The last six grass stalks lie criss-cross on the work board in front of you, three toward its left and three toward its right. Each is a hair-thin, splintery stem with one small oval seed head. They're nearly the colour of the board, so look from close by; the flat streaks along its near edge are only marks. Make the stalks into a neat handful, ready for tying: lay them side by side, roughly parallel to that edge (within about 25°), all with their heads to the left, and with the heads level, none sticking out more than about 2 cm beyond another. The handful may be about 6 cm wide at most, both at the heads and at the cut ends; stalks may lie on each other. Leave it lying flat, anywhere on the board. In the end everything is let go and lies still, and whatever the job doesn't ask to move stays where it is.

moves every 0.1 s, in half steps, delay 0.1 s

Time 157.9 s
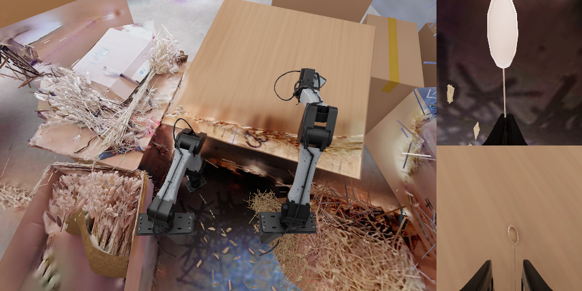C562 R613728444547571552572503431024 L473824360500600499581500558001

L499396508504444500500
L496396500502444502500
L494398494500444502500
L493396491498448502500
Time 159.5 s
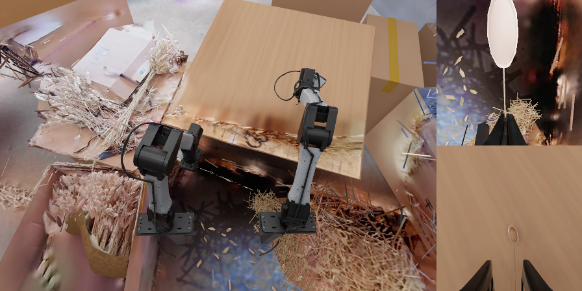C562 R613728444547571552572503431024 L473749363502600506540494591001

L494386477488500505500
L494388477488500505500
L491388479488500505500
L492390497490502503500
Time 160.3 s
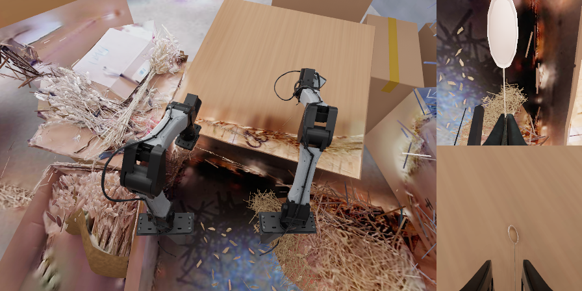C562 R613728444547571552572503431024 L474713374503599510539489591001

L487516625498508494500
L493530632503510492500
L496528640507510490500
L498526648511510489500
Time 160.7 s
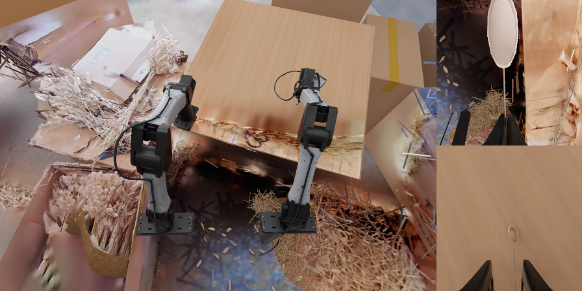C562 R613728444547571552572503431024 L471715395505599512540487591001

L498528650513510489500
L499536632509510491500
L500544614507510492500
L503552578500508494500
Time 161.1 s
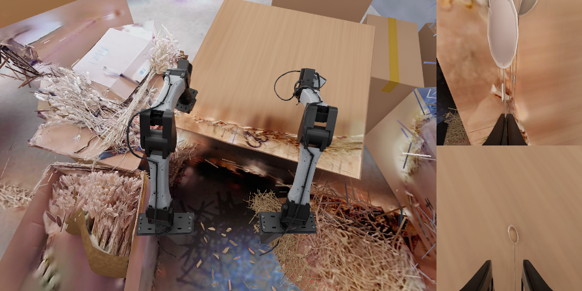C562 R613728444547571552572503431024 L471718419510597520541477588001

L502558552498506496500
L502556528496506498500
L503552520496504498500
L503542518
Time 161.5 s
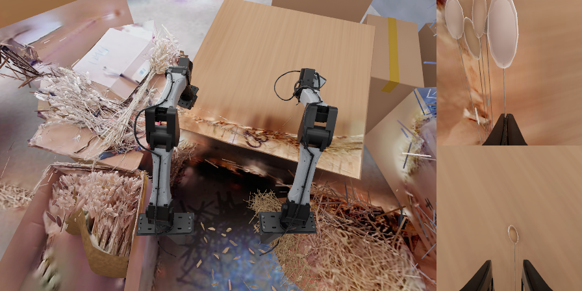C562 R613728444547571552572503431024 L472724424511598519542478588001

L503534520
L501528520
L501524520
L501522516
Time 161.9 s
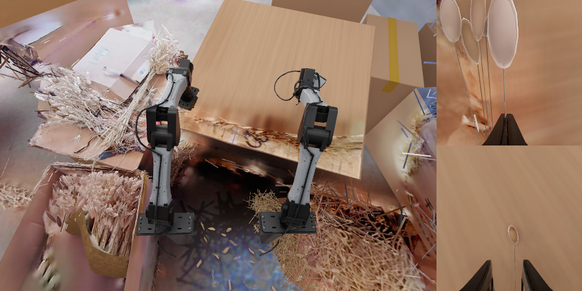C562 R613728444547571552572503431024 L472726424511598518542479588001

L501522516
L501522516
L501522516
L501522514
L501524514
L501524514
L501524514
L501524514
L501524514
L501524514
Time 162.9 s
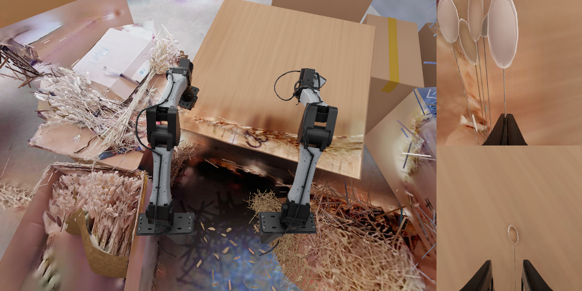C562 R613728444547571552572503431024 L472726425511598519542478588001

L499522512
L499516510
L499512510
L497512510
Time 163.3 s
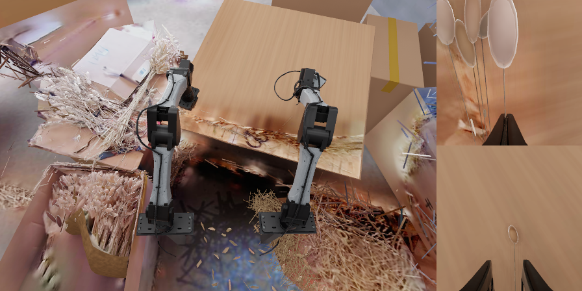C562 R613728444547571552572503431024 L472727425512598519543478588001

L497512510
L499512508
L499512508
L497512508
L497512508
L497512508
L497512508
L497512508
L497516508
L497520508
L496526506498502500500
L496532502494502500500
L496532500494500502500
L496528500
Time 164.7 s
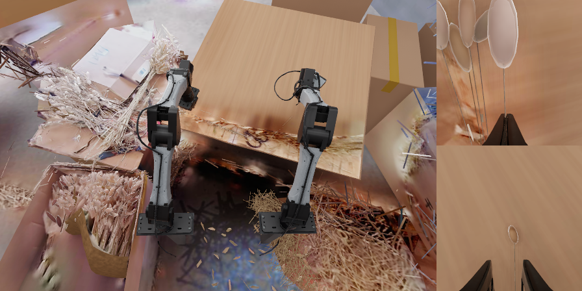C562 R613728444547571552572503431024 L472729426512598518543479588001

L494524498496500502500
L494520500
L494522498
L494526498494500502500
L492528497494500502500
L492528497494500502500
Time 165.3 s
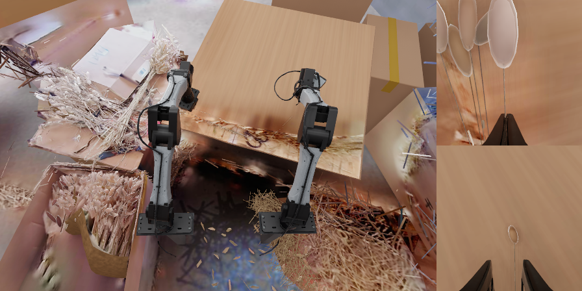C562 R613728444547571552572503431024 L472731426512598517543480588001

L492520497
L494514500
L494512500
L494512498
L496512500
L496512500
L496512500
L496512500
L496512500
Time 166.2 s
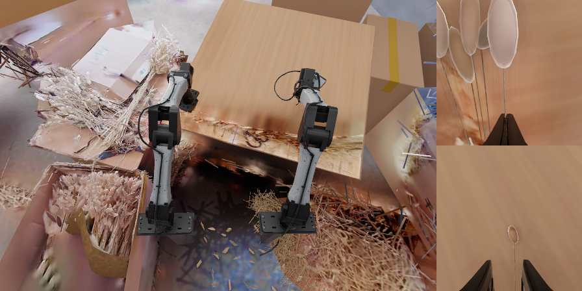C562 R613728444547571552572503431024 L472732426512598516543480588001

L494510498
L494506498
L496502498
hold
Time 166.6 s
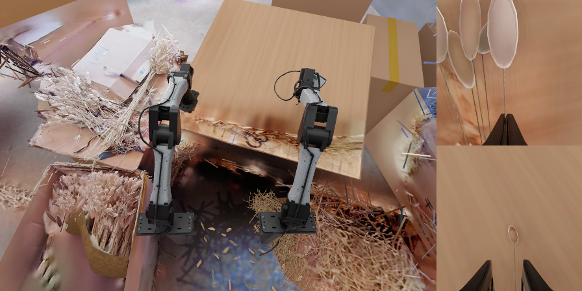C562 R613728444547571552572503431024 L471733426512598515543481588001

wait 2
L499504492496500502500
L497506486494500502500
L497506486492500501500
L497506484492500501500
L497506484492500501500
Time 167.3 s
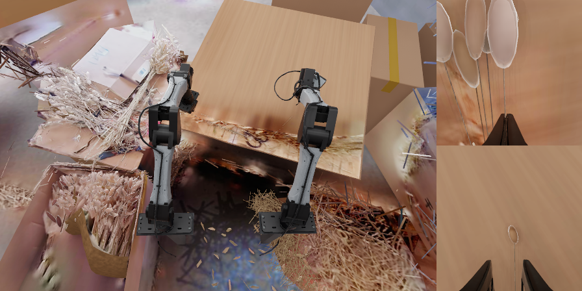C562 R613728444547571552572503431024 L471734424511598513543483589001

L499504488
L499504492
L498504494
L498502496
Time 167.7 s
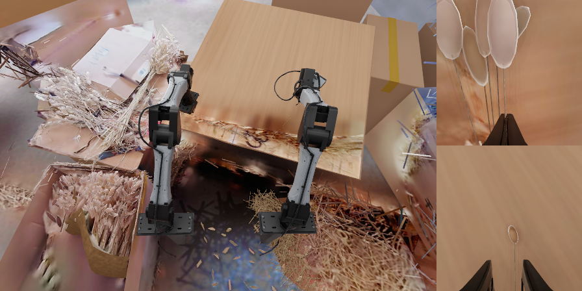C562 R613728444547571552572503431024 L471734423511599511543485589001

L498502496
L498502496
L498502496
L498502496
L498502498
L498502498
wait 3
L498506498
L498510498
L498510496
L498510496
L498510494
L498506498
L498506498
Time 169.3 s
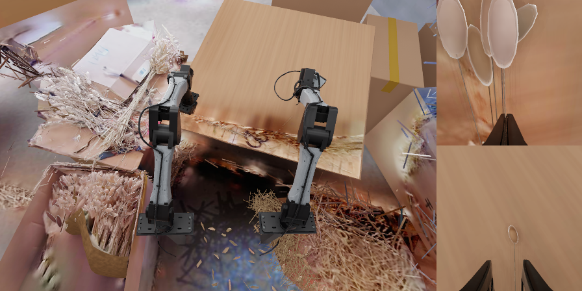C562 R613728444547571552572503431024 L471735423511599510543486589001

L498506498
L500506498
L498506498
L500506498
L498506498
L498506498
L498506498
L498506498
L498506498
L498506498
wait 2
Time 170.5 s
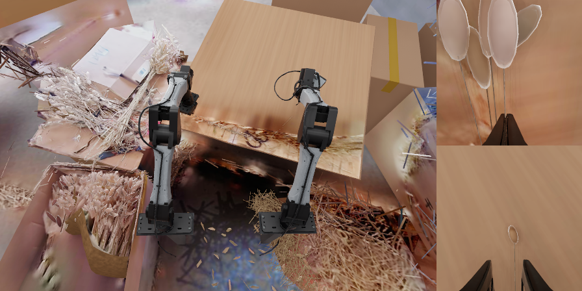C562 R613728444547571552572503431024 L470735422510599510543486589001

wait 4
L504498500
L504498500
L504496500
L504496500
L504496502
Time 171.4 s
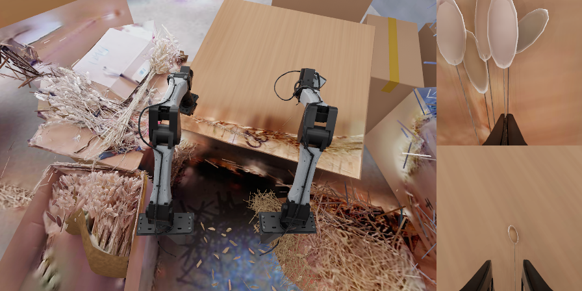C562 R613728444547571552572503431024 L470736422510599510543487589001

L504496500
L504496502500500498514
L504496502500500498508
L504496502500500498505
L504496502
L504496502
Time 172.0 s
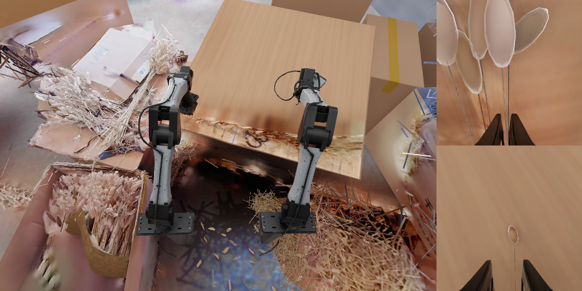C562 R613728444547571552572503431024 L470736422510599510543487589008

L504496502
L504496502
L502496502
L502496504
L502488504
L504480506504500500500
L503464508508500499500
L503450508510500499500
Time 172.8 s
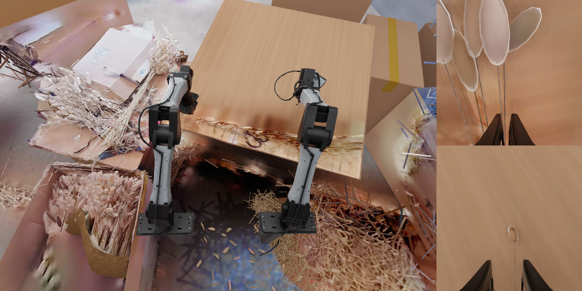C562 R613728444547571552572503431024 L470735423511599511543486589008

L503428512516500499500
L503406514520500497500
L495394516526498508500
L487392517529496516500
L475418512526494532500
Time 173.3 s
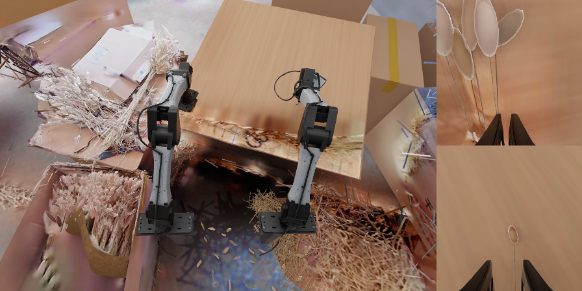C562 R613728444547571552572503431024 L470727424509598517543481588008

L463448509521490544500
L461474507518488551500
L459482507518486555500
L459482509520486552500
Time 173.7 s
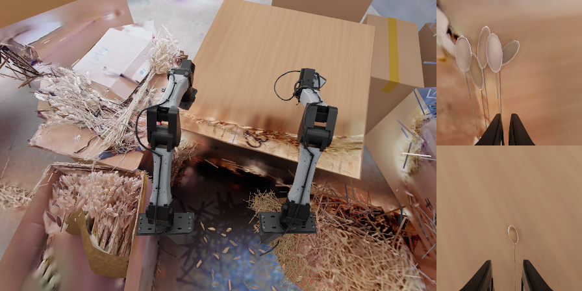C562 R613728444547571552572503431024 L465727424488597521545486588008

L457476513521488550500
L465478514517490537500
L475480514514492527500
L485484511511494517500
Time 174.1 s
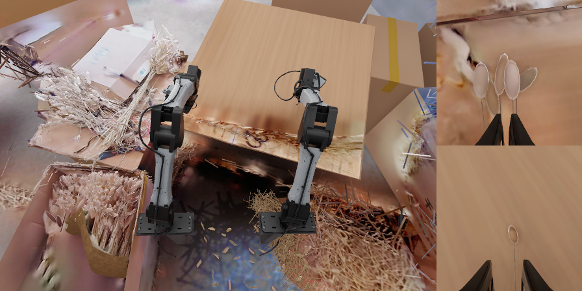C562 R613728444547571552572503431024 L460728424470592524544491589008

L492494505507496513500
L498498502503498508500
L500502500501498508500
L500500500502498506500
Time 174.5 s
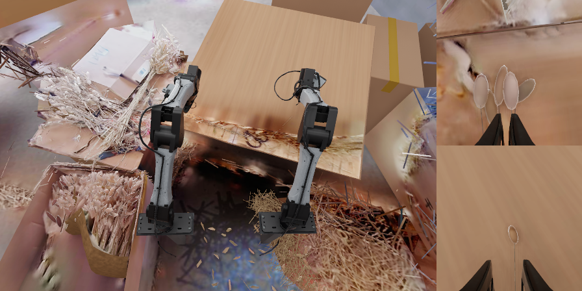C562 R613728444547571552572503431024 L459728425468591525543491590008

L500498500502498506500
L502500500502498506500
L502500500502498506500
L500506496499498508500
L501510492497500508500
L501514490495500508500
L501518488493500508500
L501522486491500507500
L501520484491500507500
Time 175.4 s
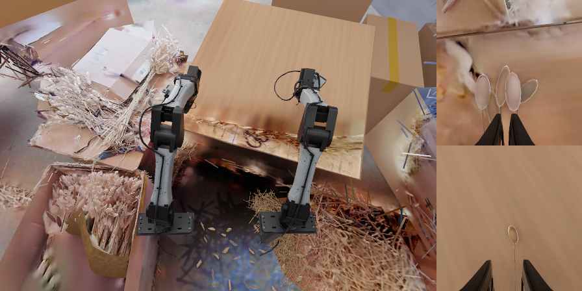C562 R613728444547571552572503431024 L459729425467591524543492590008

L501518486491500507500
L501514486493500508500
L503510488495500508500
L503506490495500508500
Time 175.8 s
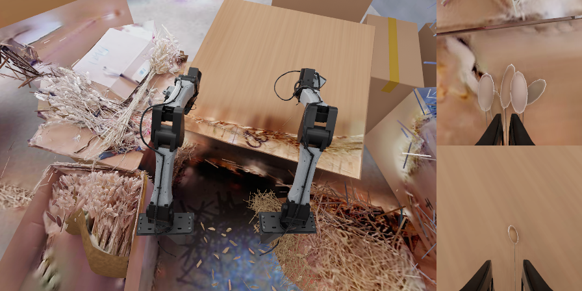C562 R613728444547571552572503431024 L458731424467592522543494590008

L503506490495500508500
L501506490497500508500
L501504492497500508500
L500504494497500508500
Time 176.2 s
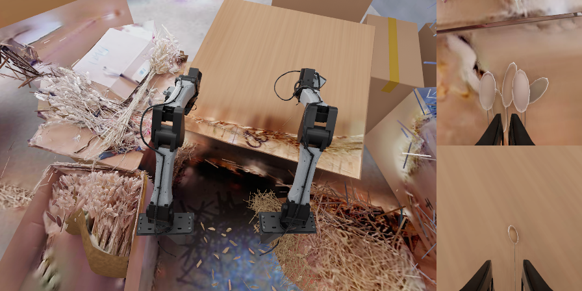C562 R613728444547571552572503431024 L459731423467592521543495590008

L500502494498500506500
L500502494500500506500
L500502496500500506500
L500502494498500506500
L500500494500500506500
L502500496500500506500
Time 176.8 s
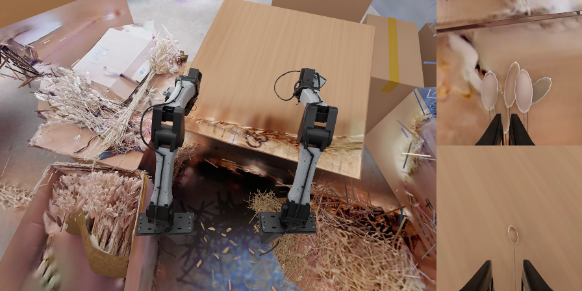C562 R613728444547571552572503431024 L458732423466592521543495590008

L500500496500500506500
L500500496500500506500
L500500496500500506500
L502500496500500506500
L500500496500500506500
L502500496500500506500
L500500496
L500500496
L500500496
L500500496
L500500496
L500500496
